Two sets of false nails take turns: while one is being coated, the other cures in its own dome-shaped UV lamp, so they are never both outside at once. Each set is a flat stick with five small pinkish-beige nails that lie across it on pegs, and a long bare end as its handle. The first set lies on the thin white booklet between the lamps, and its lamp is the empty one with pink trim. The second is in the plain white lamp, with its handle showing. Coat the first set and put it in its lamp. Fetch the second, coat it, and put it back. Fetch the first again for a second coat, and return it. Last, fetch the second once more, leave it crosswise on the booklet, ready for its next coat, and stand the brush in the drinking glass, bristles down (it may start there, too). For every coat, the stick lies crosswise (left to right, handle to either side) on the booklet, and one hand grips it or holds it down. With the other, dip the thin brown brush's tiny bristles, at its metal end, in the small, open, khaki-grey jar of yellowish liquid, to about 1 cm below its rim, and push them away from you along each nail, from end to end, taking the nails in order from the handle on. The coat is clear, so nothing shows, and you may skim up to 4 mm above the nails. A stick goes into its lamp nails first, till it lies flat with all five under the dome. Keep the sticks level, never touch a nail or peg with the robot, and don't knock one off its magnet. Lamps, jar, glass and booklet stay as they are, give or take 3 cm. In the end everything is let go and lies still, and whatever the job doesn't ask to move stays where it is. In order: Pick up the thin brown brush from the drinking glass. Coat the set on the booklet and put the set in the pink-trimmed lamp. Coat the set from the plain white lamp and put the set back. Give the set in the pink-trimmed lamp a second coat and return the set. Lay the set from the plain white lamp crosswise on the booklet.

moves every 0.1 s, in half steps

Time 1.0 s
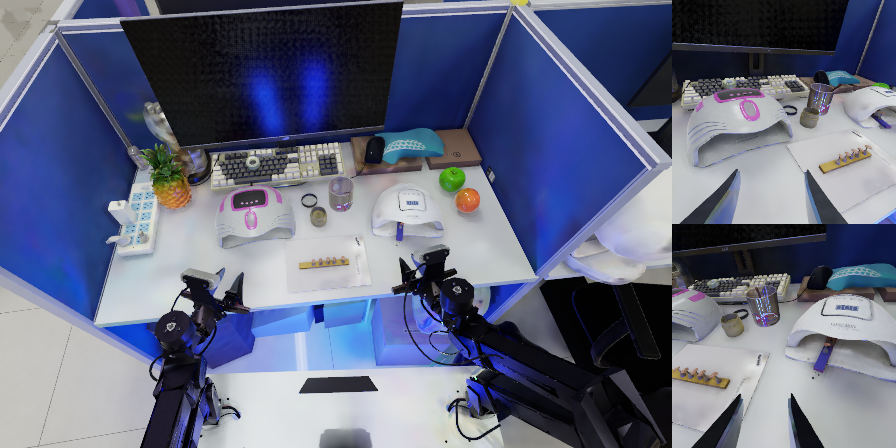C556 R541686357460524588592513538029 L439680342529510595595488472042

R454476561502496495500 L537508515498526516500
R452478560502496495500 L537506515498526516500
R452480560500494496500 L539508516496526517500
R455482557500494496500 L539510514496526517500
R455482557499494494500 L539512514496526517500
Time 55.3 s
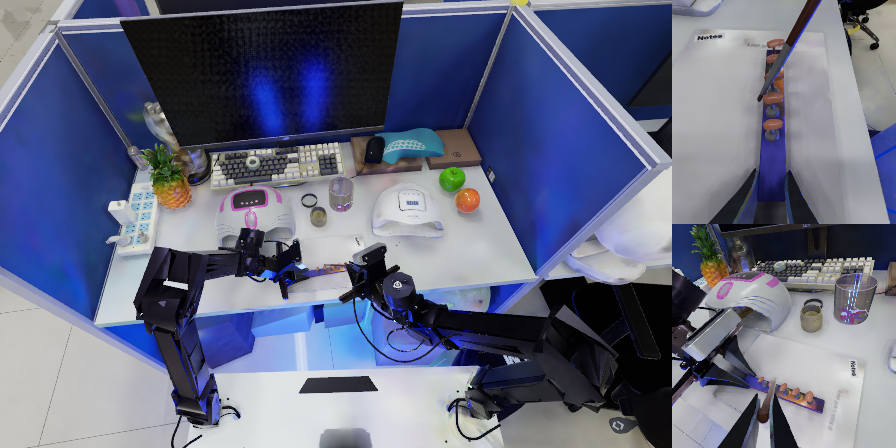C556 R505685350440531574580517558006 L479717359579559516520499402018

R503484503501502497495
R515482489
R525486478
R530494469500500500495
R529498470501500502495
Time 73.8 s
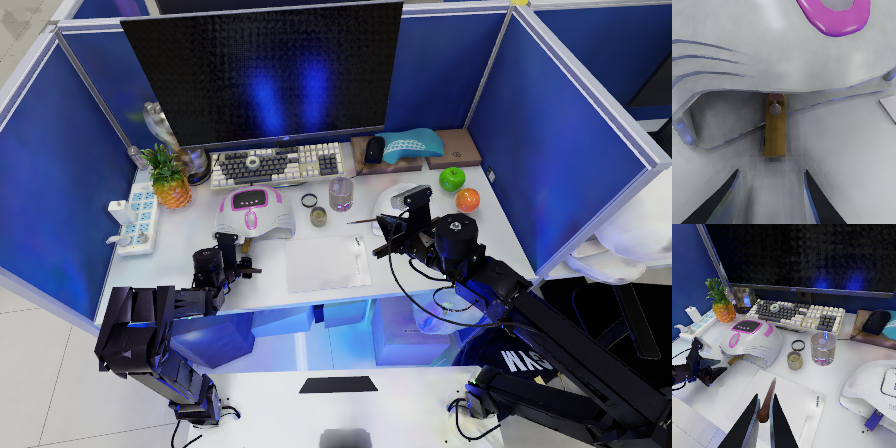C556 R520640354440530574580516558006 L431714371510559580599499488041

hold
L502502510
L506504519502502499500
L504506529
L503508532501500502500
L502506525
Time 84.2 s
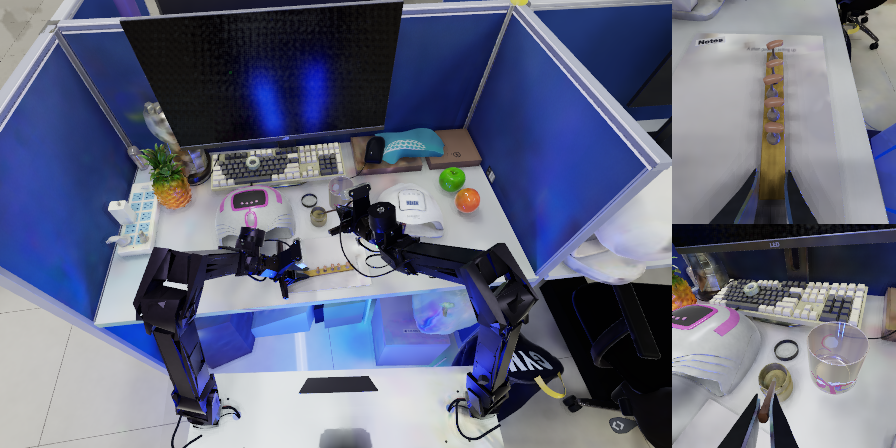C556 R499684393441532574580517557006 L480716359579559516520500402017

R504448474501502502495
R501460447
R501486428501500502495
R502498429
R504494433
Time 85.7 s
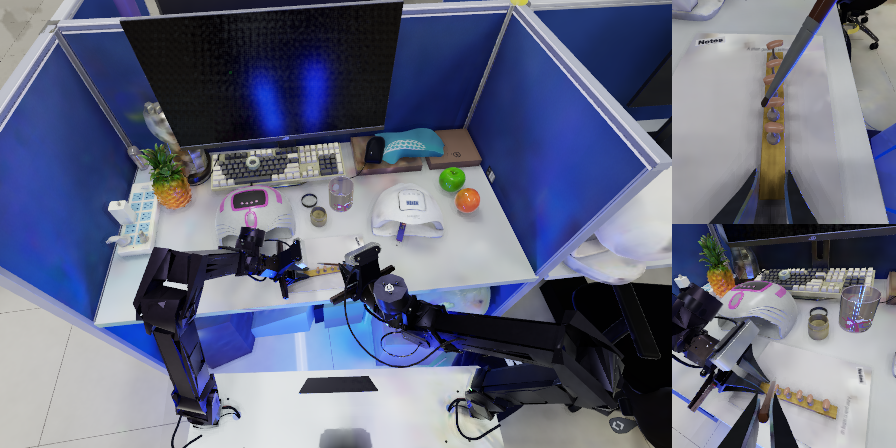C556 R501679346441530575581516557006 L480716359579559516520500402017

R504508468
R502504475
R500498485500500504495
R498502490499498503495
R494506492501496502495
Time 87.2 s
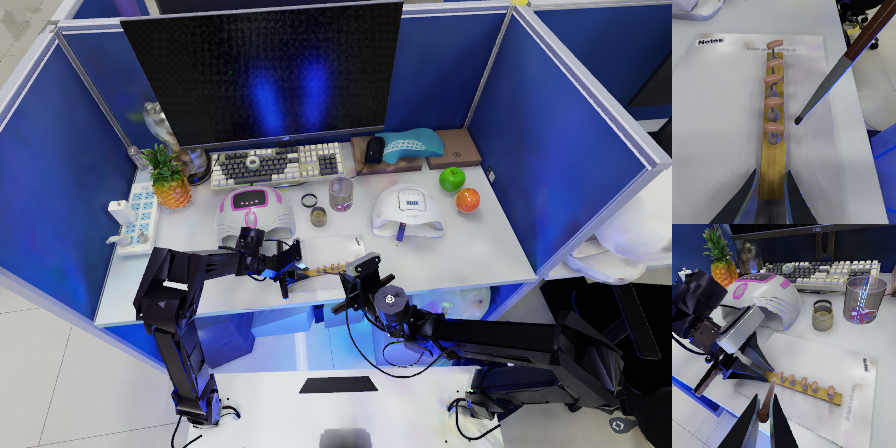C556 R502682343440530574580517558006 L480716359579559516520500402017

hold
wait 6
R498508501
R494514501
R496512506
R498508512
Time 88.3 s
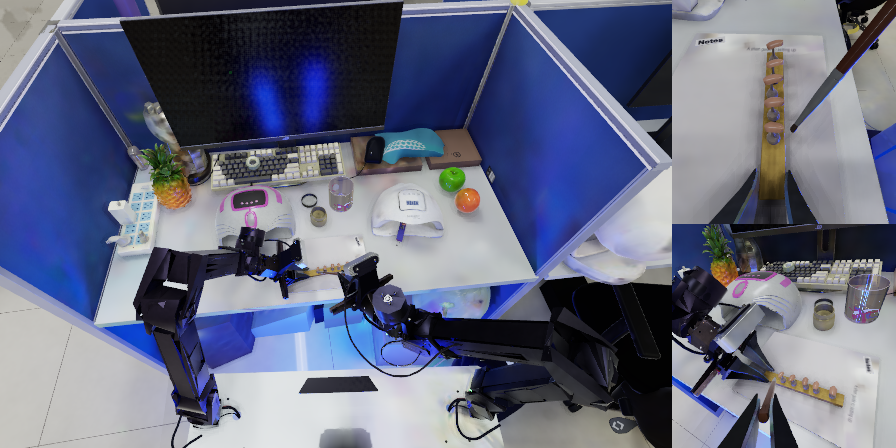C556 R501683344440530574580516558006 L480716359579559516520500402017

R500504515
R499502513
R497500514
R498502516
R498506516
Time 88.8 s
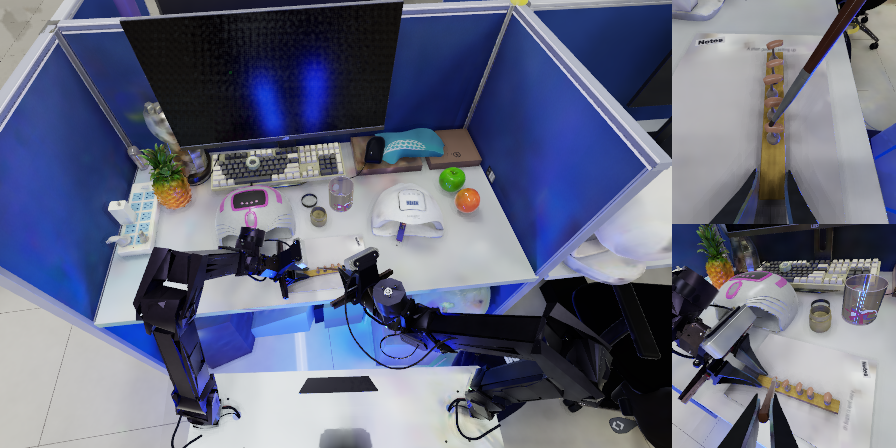C556 R501684348440531574580516558006 L480716359579559516520500402017

R499508513500498500495
R502496510499500498495
R503484507500502500495
R514484492
R524492479
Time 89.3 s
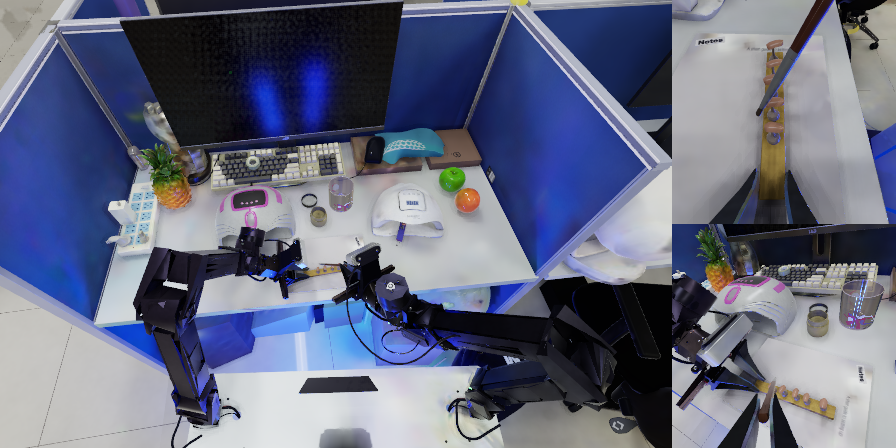C556 R502682348440530574580517558006 L480716359579559516520500402017

R525498472
R525500472498502501495
R514510483501500502495
R503522492500498500495
R497516503
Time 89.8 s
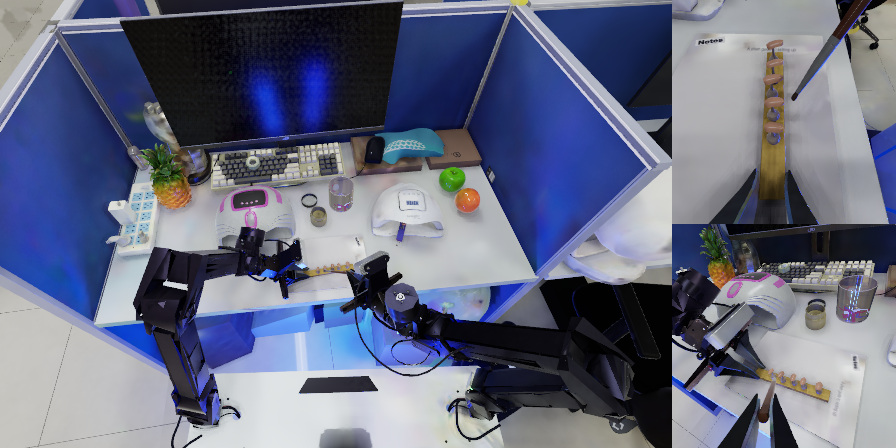C556 R506683344439530574579516559006 L480716359579559516520500402017

R497506512
R498504516
R496502517
R496500515
R496502515
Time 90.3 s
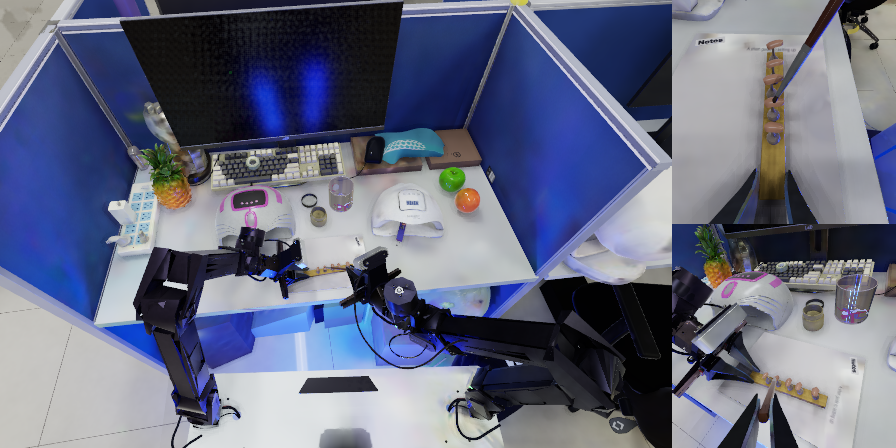C556 R506684348440530574579516558006 L480716359579559516520500402017

R498506516
R498510516499500498495
R500496511
R502484506499502498495
R516484491
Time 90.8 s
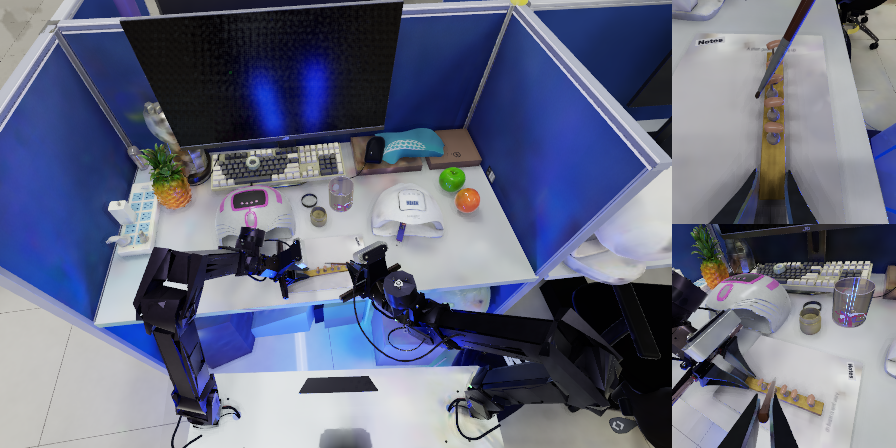C556 R506684351440531574580516558006 L480716359579559516520500402017

R528492479
R533500471498500501495
R531504471499500503495
R516512482500498500495
R503520492
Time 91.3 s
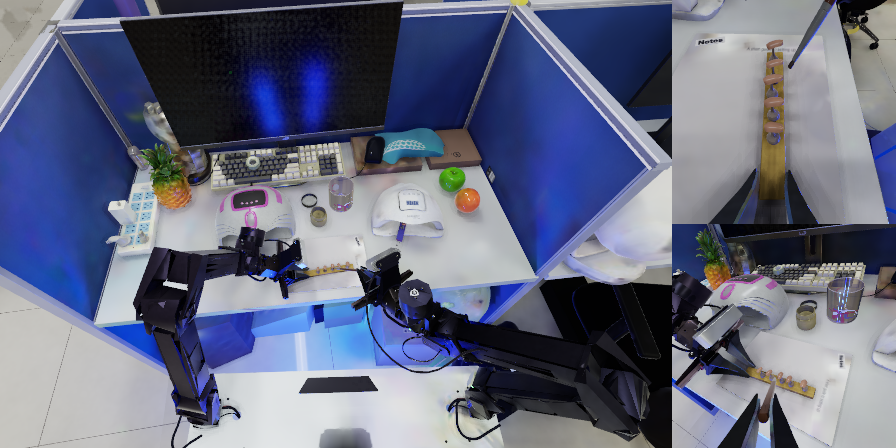C556 R512682346439530574579516559006 L480716359579559516520500402017

R495516504
R494508511
R494502516
R492496517
R492498517
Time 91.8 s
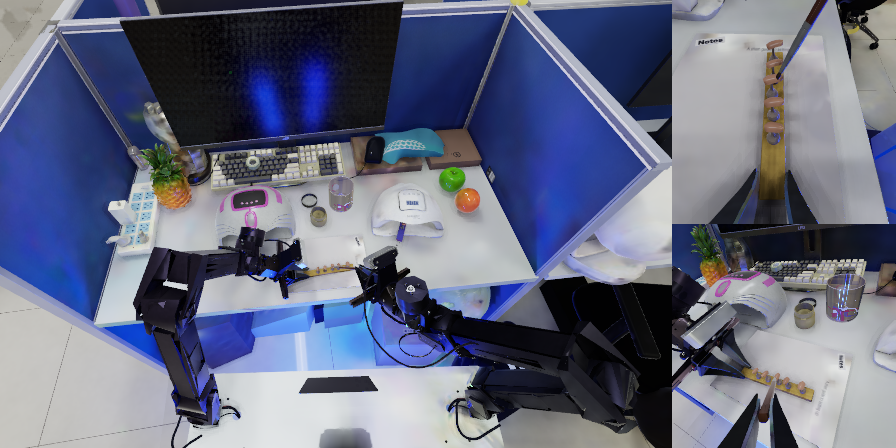C556 R511684348440530574580516558006 L480716359579559516520500402017

R494502516
R494506516
R494508516500500500495
R498496512
R502486506497502499495
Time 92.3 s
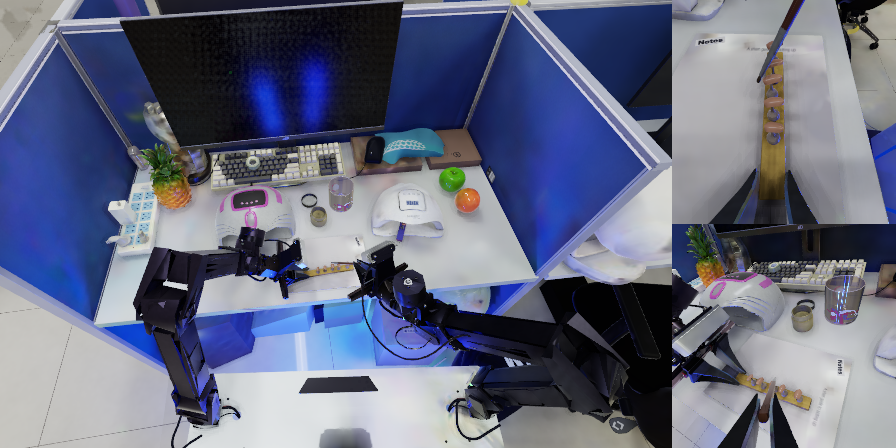C556 R510685352440531574580516558006 L480716359579559516520500402017

R515486489
R526492476
R530500469500500500495
R530502468
R515510480500500500495
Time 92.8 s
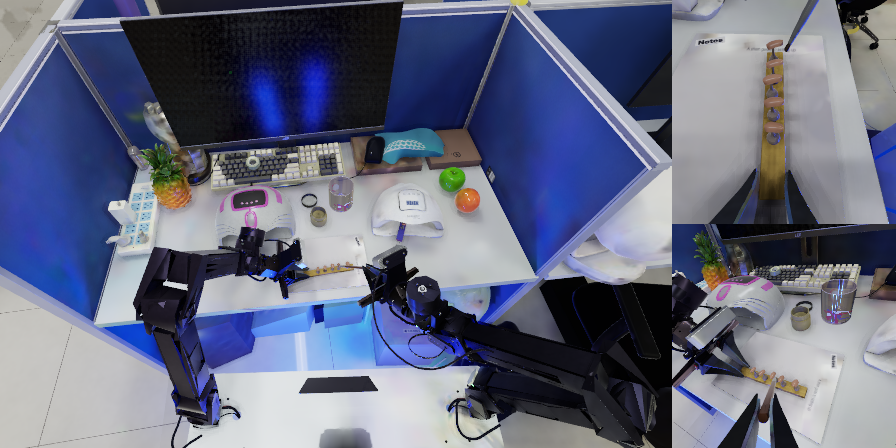C556 R515681347439529574579517559006 L480716359579559516520500402017

R501520493500498500495
R497518503
R496506511
R496502515
R495500518
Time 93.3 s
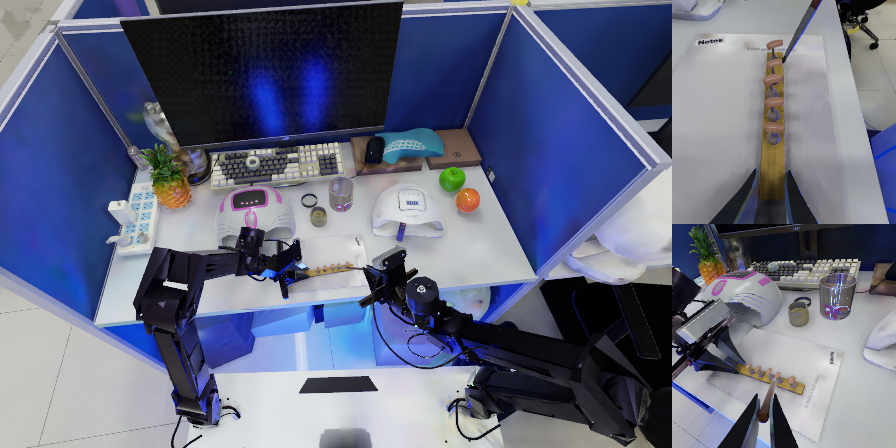C556 R516684348440530574580516558006 L480716359579559516520500402017

R495500518
R494502516
R494506516500498500495
R496510515499500498495
R497496508
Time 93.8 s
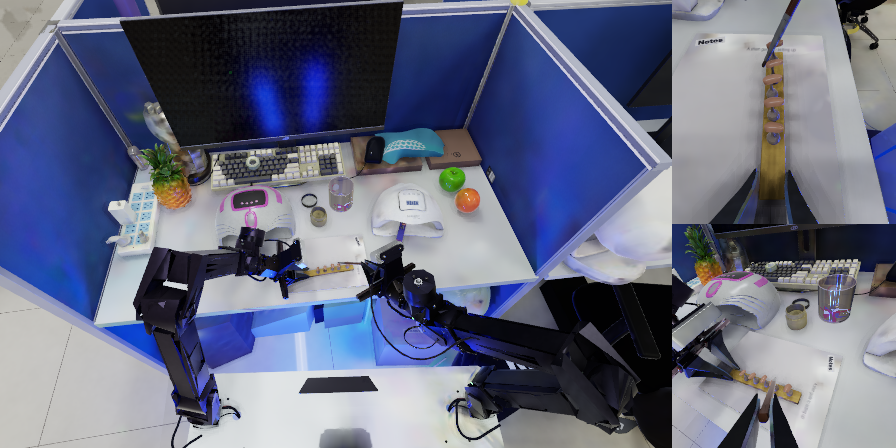C556 R515685352440531574580516558006 L480716359579559516520500402017

R501484502
R515484489
R530492478
R538500471
R538504471499498498495
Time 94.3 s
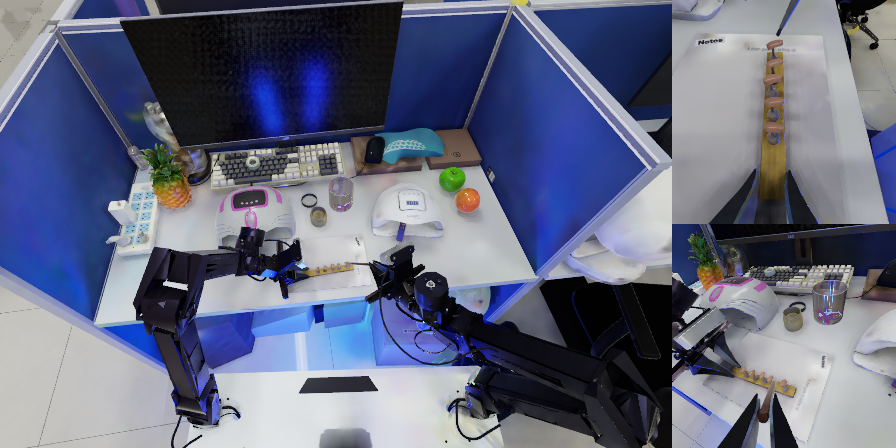C556 R520681349440529574580516558006 L480716359579559516520500402017

R522512484
R505522496500498500495
R498518505
R497506512
R494500516
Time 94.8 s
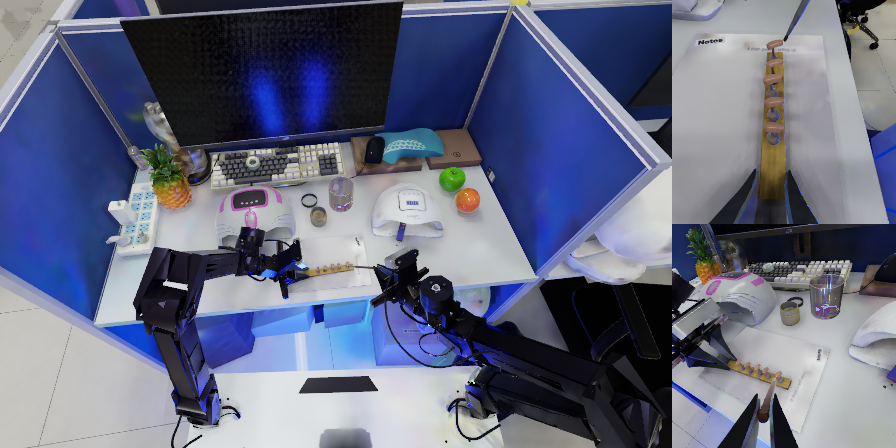C556 R522684349439530574579516559006 L480716359579559516520500402017

R495500518
R495500518
R494502516
R496500511
R498500510
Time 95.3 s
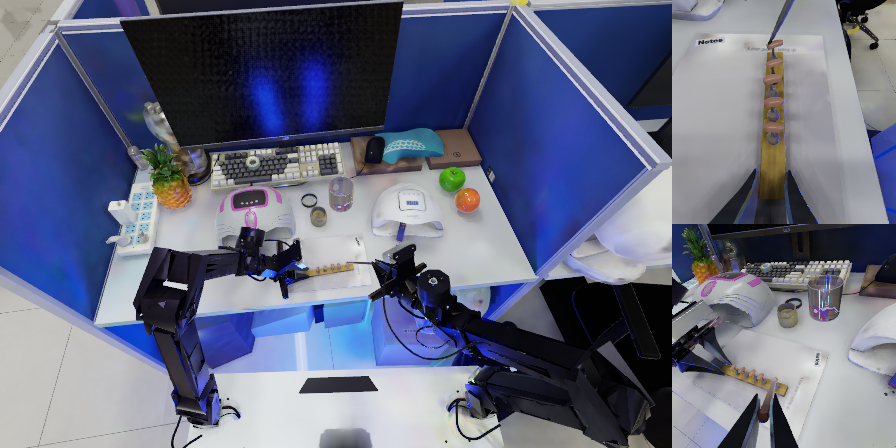C556 R521685352439530574579516559006 L480716359579559516520500402017

R498504512500502500495
R498506512
R499504507
R500502504
hold
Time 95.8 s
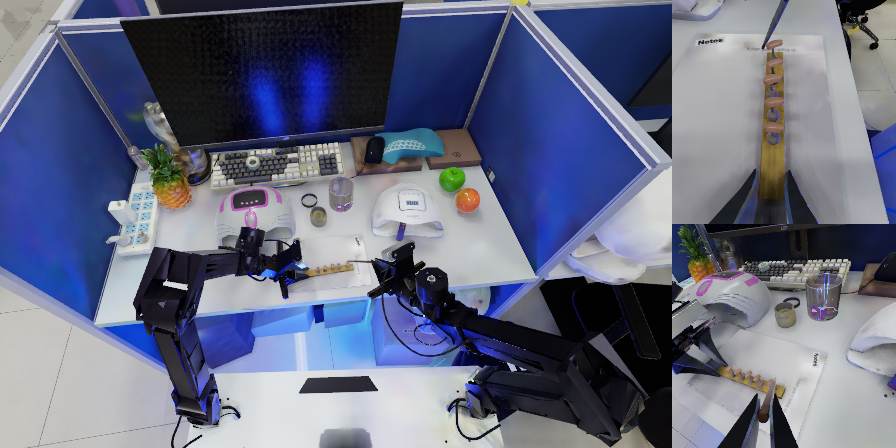C556 R521686354440530574580516558006 L480716359579559516520500402017

hold
hold
hold
hold
hold
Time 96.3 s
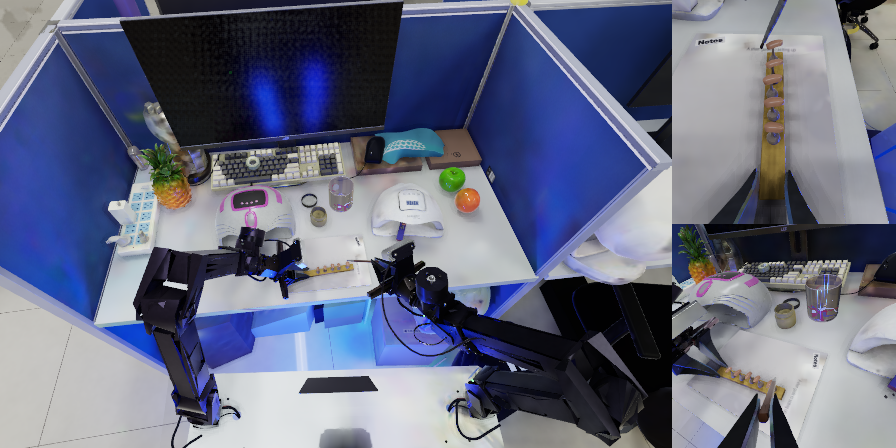C556 R521686354440530574580516558006 L480716359579559516520500402017

R499494498497500499495
R500490496495498498495
R504474494494498496495 L498498496
R508464492494498496495 L499492494497498499490
R515448496497498497495 L499482494
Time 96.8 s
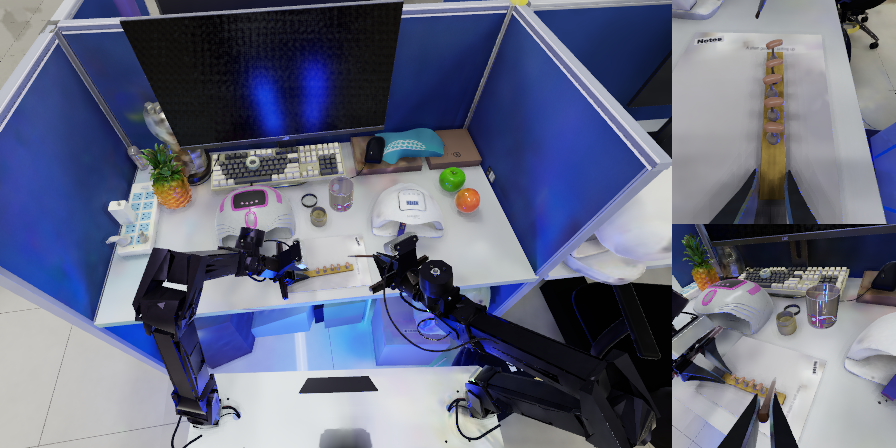C556 R522678354440531574580516558006 L479716358579560516520499402017

R520444496494498496495 L499474498
R517456495494496496495 L503472501
R517458495494496496495 L506472508505500496490
R519452494497498497495 L507470512508502494490
R520442496 L506468515508502494490
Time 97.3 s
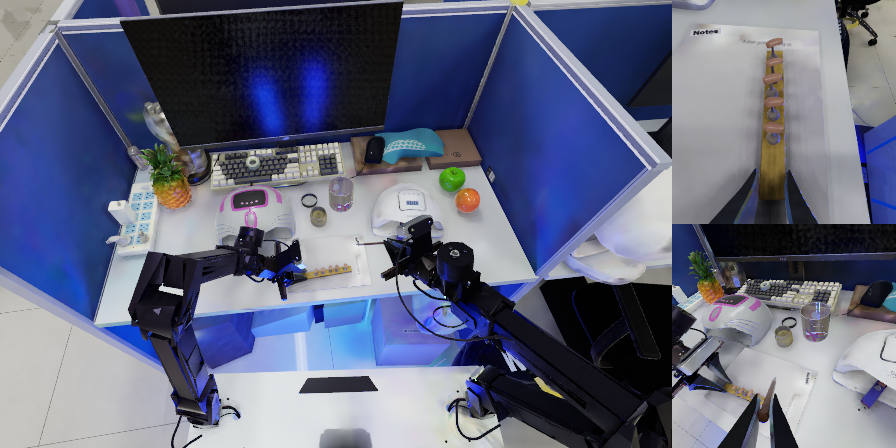C556 R527662355440531574580516558006 L478715357577563515521497402017

R521442498 L508470514509502492490
R521442498 L509472511509502492490
R518444497 L511472510509502490490
R518446497 L510472513509502490490
R518444497497498499495 L510472513509502490490
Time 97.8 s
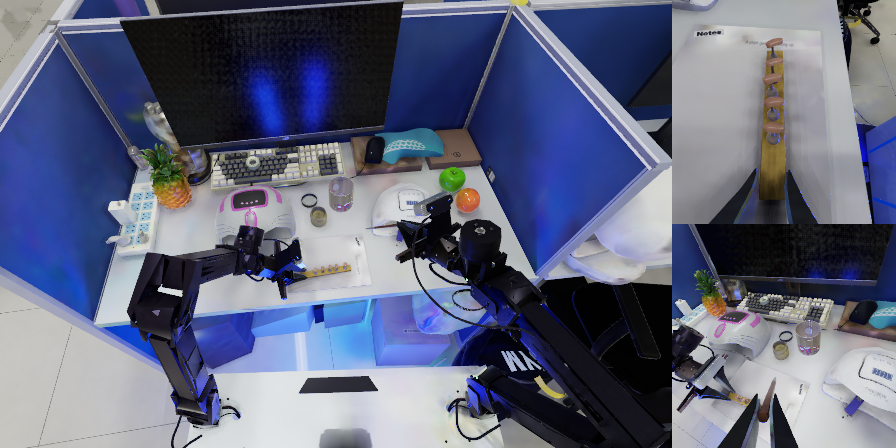C556 R532646356440530574580516558006 L478714358576563516521498402017

R514456498500498500495 L512476508507504491490
R509474501500500500495 L509480505505504491490
R504492498 L505488502
L504494500
R499506498 L494496501502496499490
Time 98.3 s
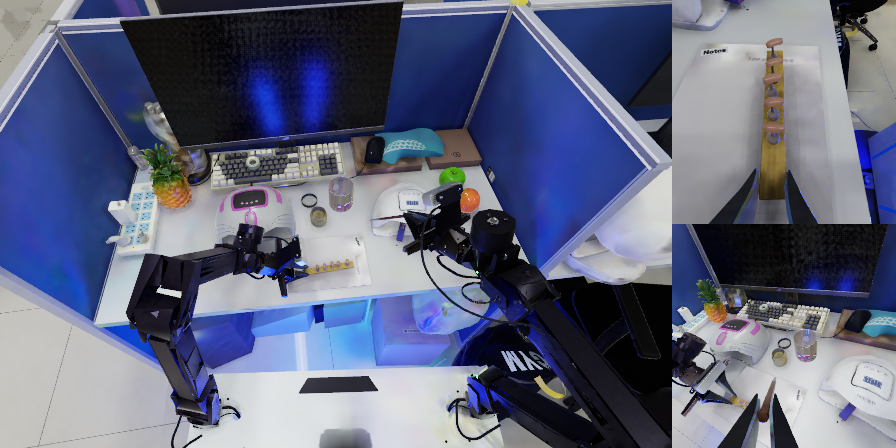C556 R533640356440529575580516558006 L479712359579559516520500402017

R499504498 L482498499501492502490
R499504498 L461498486501484502490
L444500476499478503490
L431500475499472503490
L427502477499470503490
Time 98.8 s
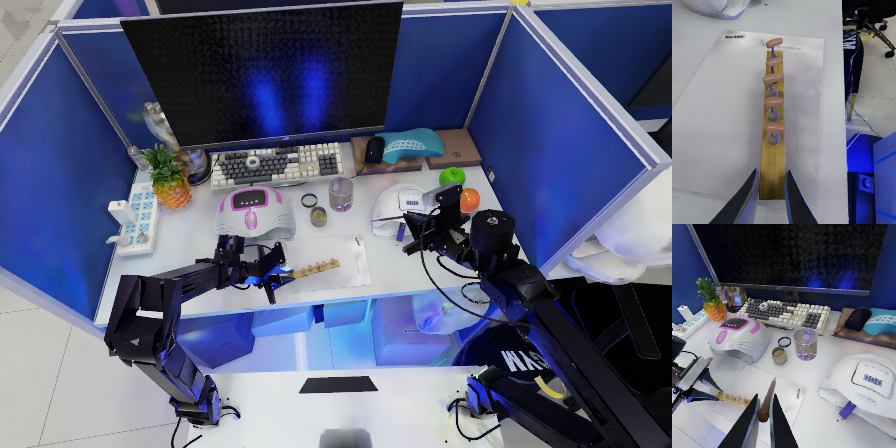C556 R533641356440530574580516558006 L469710354576558528534500406017

L432502479499474503490
L432504484498474501490
L427504483496472502490
L435504485496474500490
L436504493498474501490
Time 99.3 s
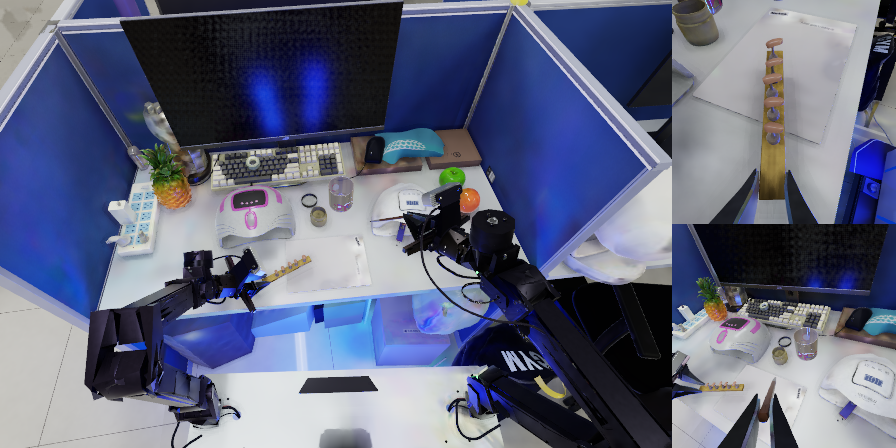C556 R533641356440530574580516558006 L452709350568558544554500416017

L430508500498472501490
L441506504498478501490
L441508510498478501490
L435510515498474501490
L443510514499478503490
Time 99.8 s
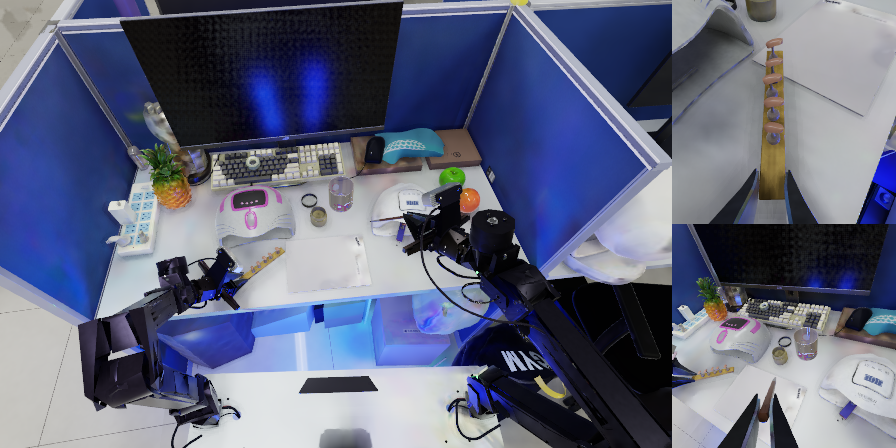C556 R533641356440530574580516558006 L438709352559558556569501427017

L441510521499476503490
L435514530496470502490
L445512528499474503490
L451510534499468503490
L452510540499460503490
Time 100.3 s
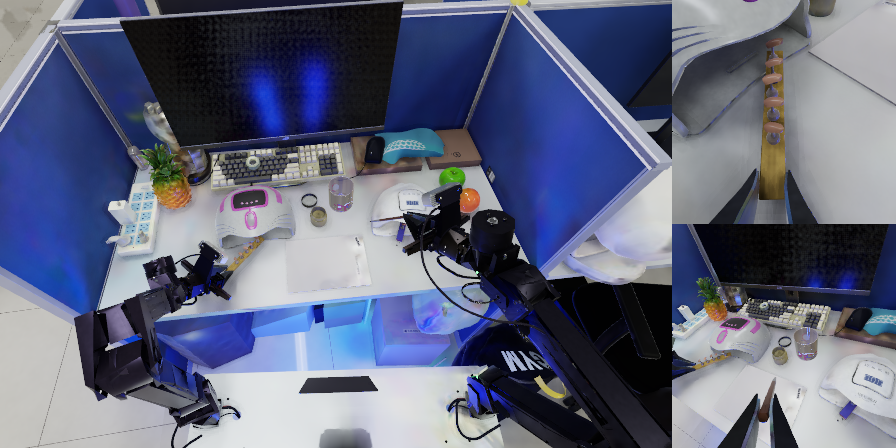C556 R533641356440530574580516558006 L425710359544558568583501445017

L462512549498452501490
L476510552498452501490
L497508554498452501490
L508508553500450500490
L518510551499450498490
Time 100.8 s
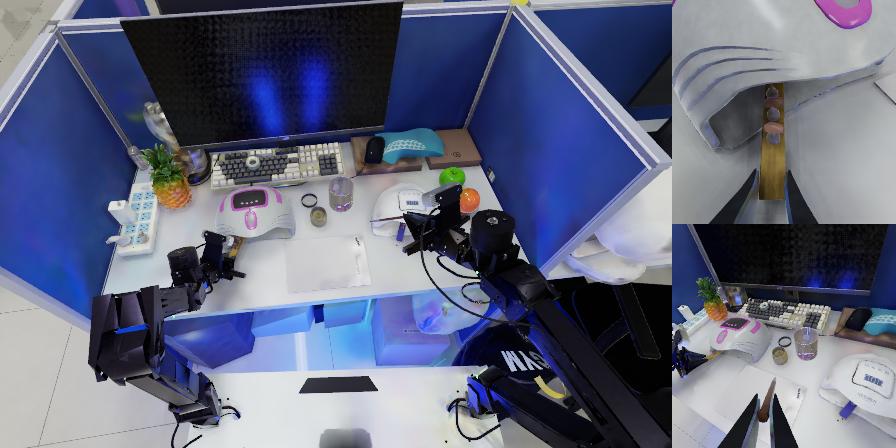C556 R533641356440530574580516558006 L425712370523559578596501472017

L516508548500454500490
L507502536501464502490
L502500530503472501490
L505502526501476502490
L504502524501478502490
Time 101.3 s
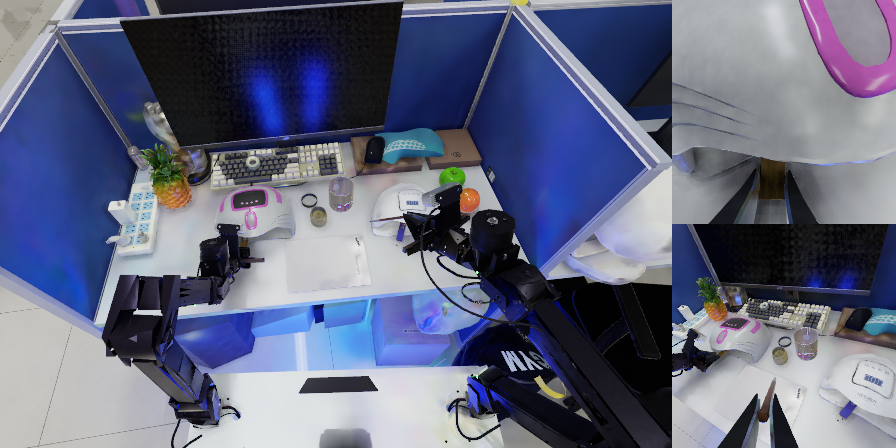C556 R533641356440530574580516558006 L432713378505559581600499494017

L501500517502482504490
L495506513502486504490
L495508513502488504490
L497508512502490504490
L495508509502492504490
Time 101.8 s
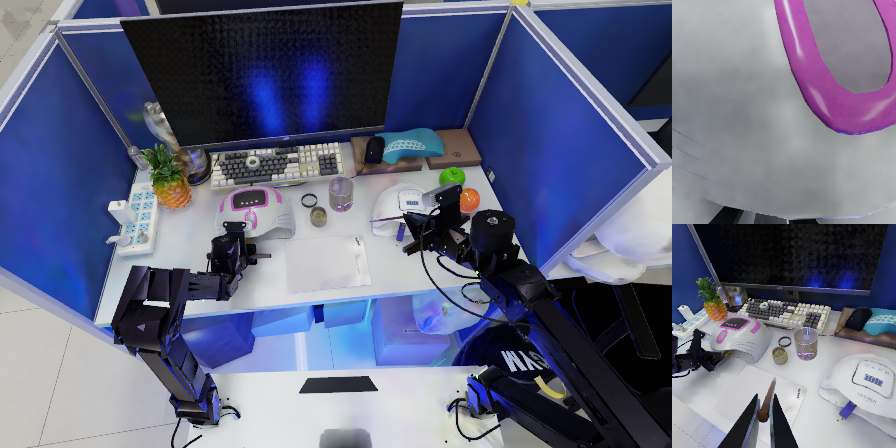C556 R533641356440530574580516558006 L434715380501559580600499500017

L493512503502494504490
L492512501
L492506501
L491504499
L488504498499496503490
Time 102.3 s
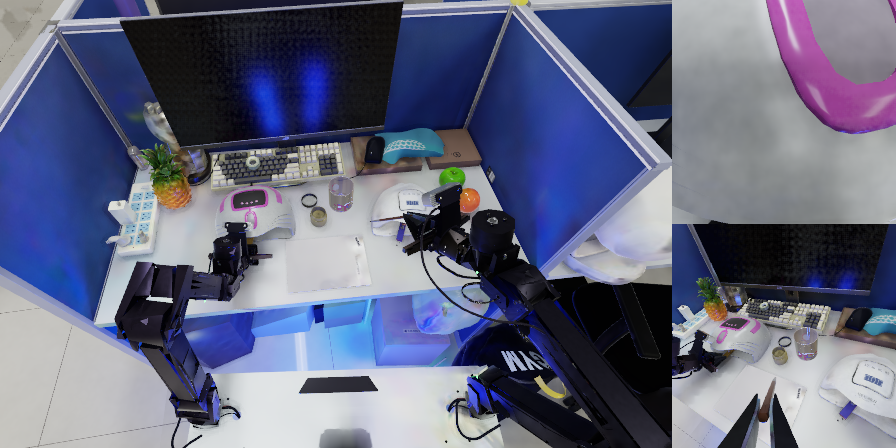C556 R533641356440530574580516558006 L434716381501559581600498499017

L489504500499496503490
L491504499499496503519
L493504499500496504519
L493504499500496504515
L493502499
L496502500
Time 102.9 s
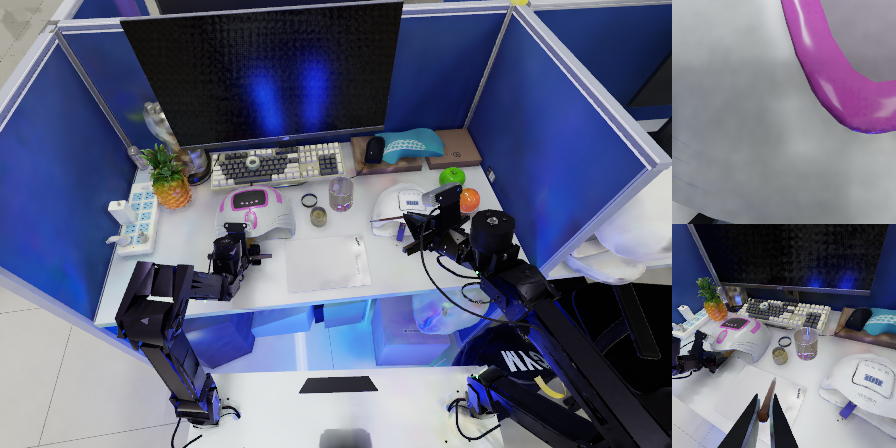C556 R533641356440530574580516558006 L433716381499559581600500501035

hold
hold
hold
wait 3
L498498486498498501500
L495496474
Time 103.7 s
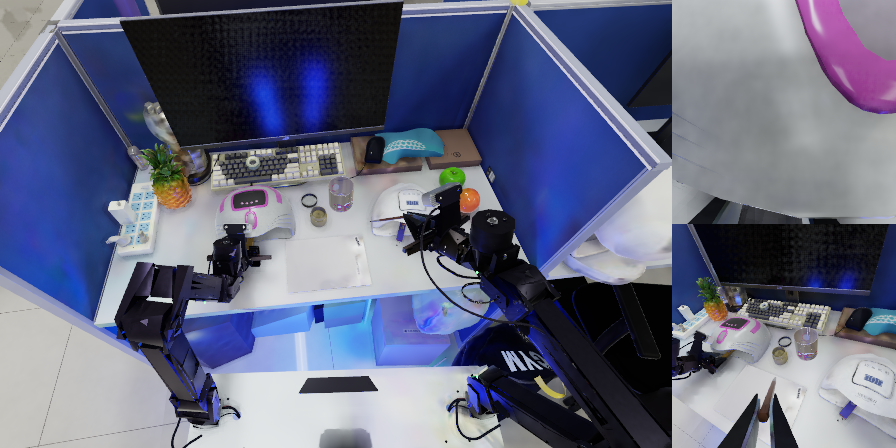C556 R533641356440530574580516558006 L433717379498559580600501502035

L510488457497498499507
L525482446499498498507
L550486465499500498500
L564494492
L573496503499502498500
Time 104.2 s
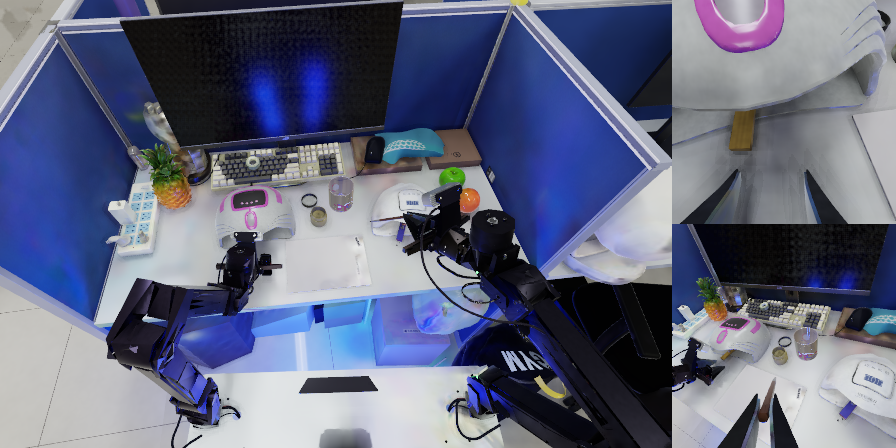C556 R533641356440530574580516558006 L443714372500559580600500500042

L545496504
L545498503498500501500
L557498506498500501500
L574498505500504500500
L549498503
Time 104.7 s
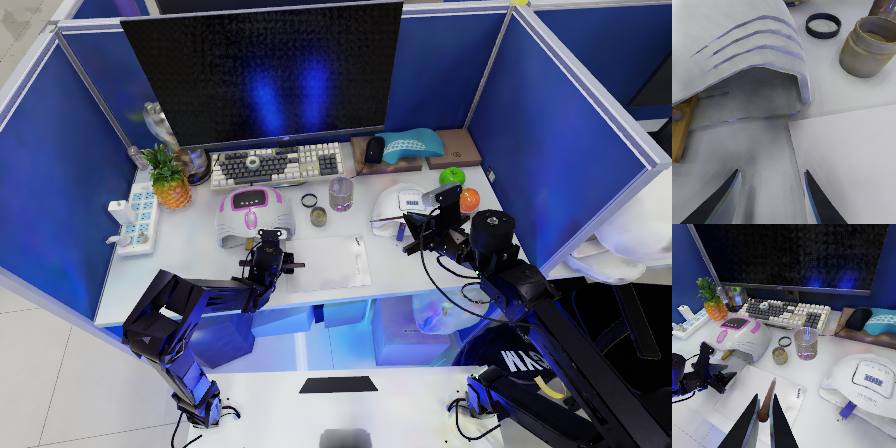C556 R533641356440530574580516558006 L457713374502559580600501497042

L547498504499500498500
L561496504497502499500
L576496504
L551500502
L546502502498500501500
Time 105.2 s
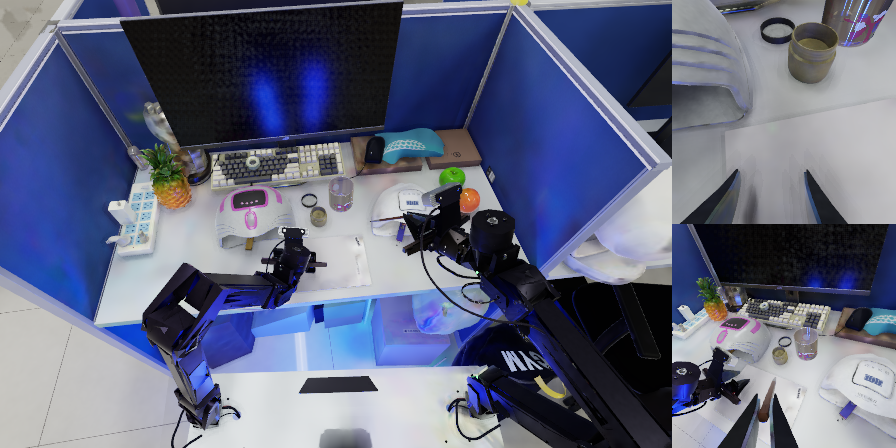C556 R533641356440530574580516558006 L472712375505560580600500494042

L556500504500502500500
L572496506
L552498504500502500500
L547500504
L559500505498502501500
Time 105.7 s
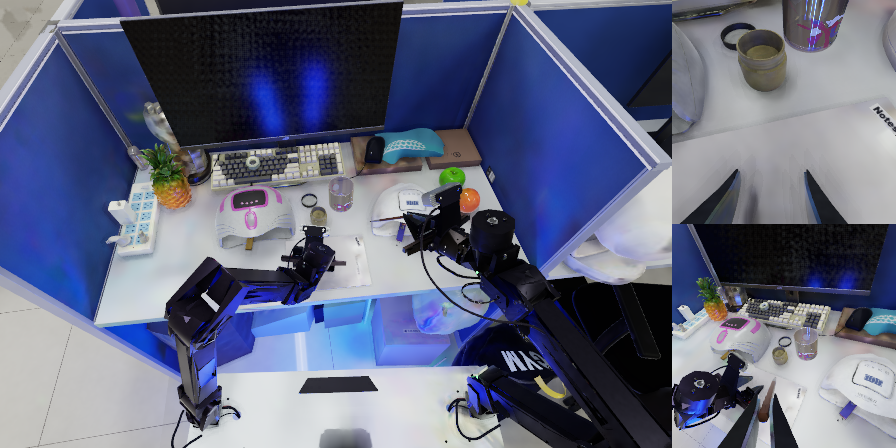C556 R533641356440530574580516558006 L485712376507559580600500491042

L572498506
L551500502498502501500
L547502504499502503500
L558502508
L570500507500502500500
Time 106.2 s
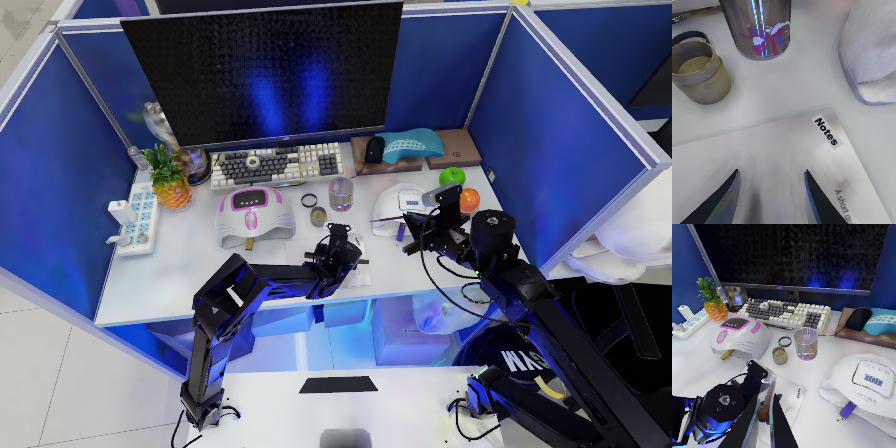C556 R533641356440530574580516558006 L503712378510559580599500487042

L550500500
L547500504498502501500
L559500510
L573502508498504501500
L546502502
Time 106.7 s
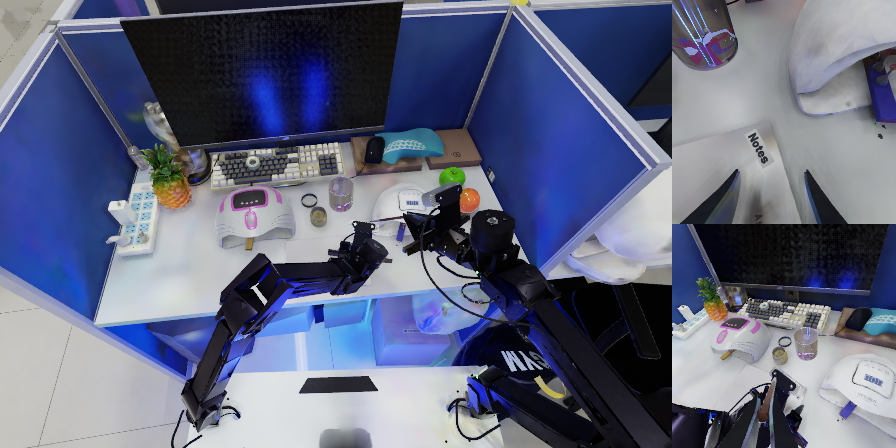C556 R533641356440530574580516558006 L517713380513560579599500484042

L545502504
L560500509501502502500
L570500505
L548500501
L537500504498500501500
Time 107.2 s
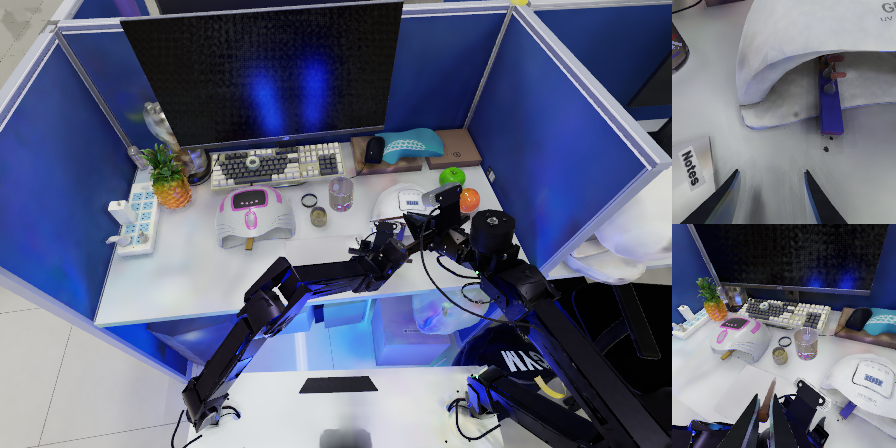C556 R533641356440530574580516558006 L531713381515560579598500481042

L535498507500500500500
L537498504
L531498502
L522498501501500502500
L512498502
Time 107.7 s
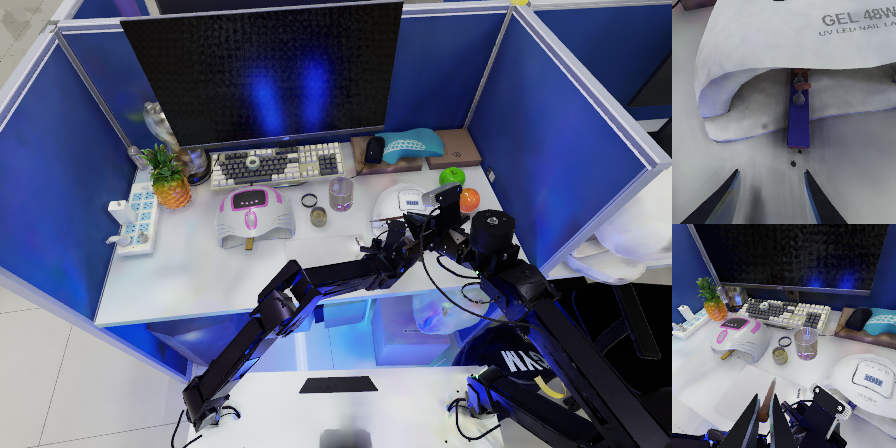C556 R533641356440530574580516558006 L539714383516559579598500480042

L512496502
L513494501500500500500
L513494501
L514494503500502500500
L515496500
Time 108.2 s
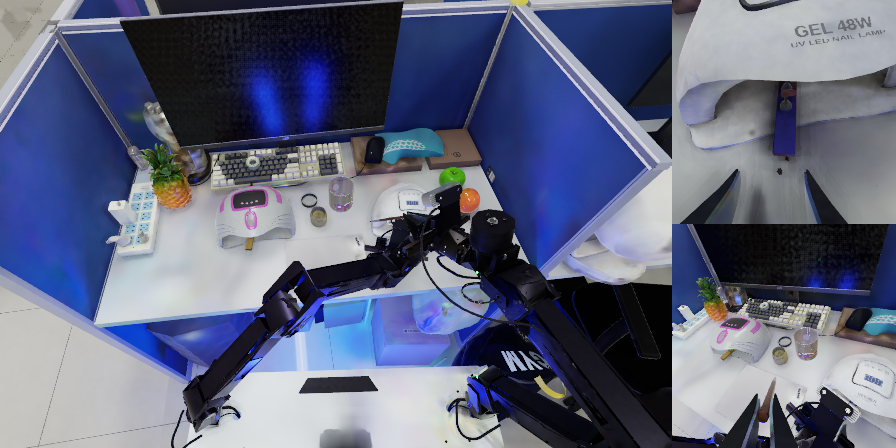C556 R533641356440530574580516558006 L542713383517559579598500479042

L511496500
L506496498
L501496497
L501496497
L501496497
L502496499
